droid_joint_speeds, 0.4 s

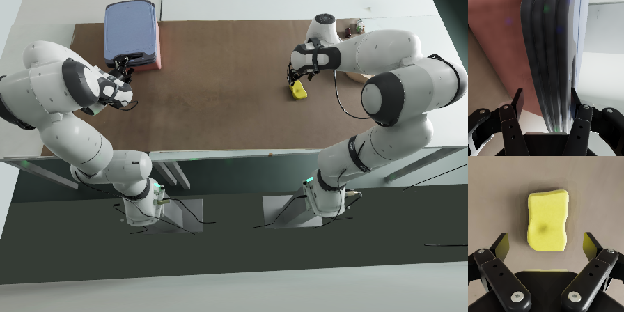R joints 8 -8 1 -144 0 136 -6, 442 -329 69, 0 0 -100, 30 -95 0, 87. L joints -4 -2 15 -151 -136 132 68, 557 461 95, 90 -30 -31, 30 -10 95, 60. Camera -289 23 1041, 36 -2 -93, -4 -100 1

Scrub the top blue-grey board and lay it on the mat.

[0.00, -0.01, 0.00, 0.00, 0.00, -0.01, -0.02, 0.01, -0.02, -0.10, -0.01, 0.02, 0.03, 0.11, -0.07, 0.32]
